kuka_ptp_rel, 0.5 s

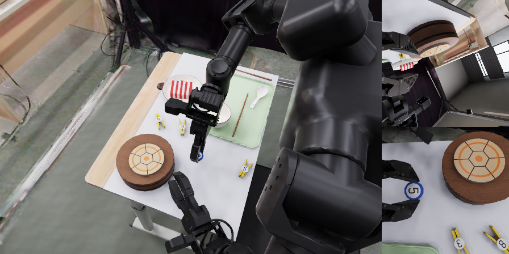R joints -56 -42 95 -118 -138 5 -62, 276 -19 67, 0 25 -97, -1 -97 -25, 45. L joints -12 56 -92 -102 115 -48 -42, 305 112 106, 74 -67 0, -24 -27 93, 46. Camera 128 427 909, 21 -54 -82, -93 -36 0

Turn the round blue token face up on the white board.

R: PTP_REL {A1 0.49, A2 12.50, A3 4.71, A4 11.44, A5 1.18, A6 -3.54, A7 -9.39}
R: GRIP(37.7)
L: PTP_REL {A1 6.14, A2 0.92, A3 8.48, A4 -10.78, A5 16.75, A6 2.36, A7 6.62}
L: GRIP(40.5)
